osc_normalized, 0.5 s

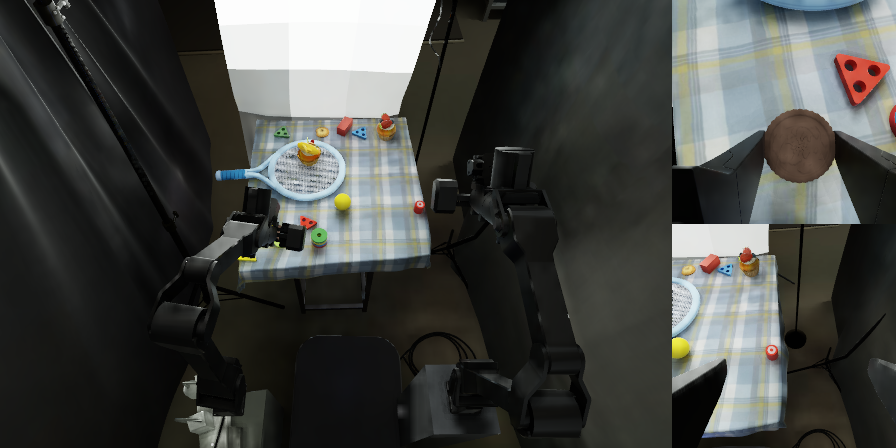R 352 -254 284, 76 1 -65, -2 -100 -3, 86. L 393 177 53, 55 -13 -83, -21 -98 1, 38. Camera -132 23 927, 53 0 -85, -1 -100 0

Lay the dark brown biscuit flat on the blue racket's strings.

[0.000, 0.000, 0.000, 0.000, 0.000, 0.000, -1.00, 0.110, -0.017, 0.027, 0.000, -0.001, -0.001, 0.36]
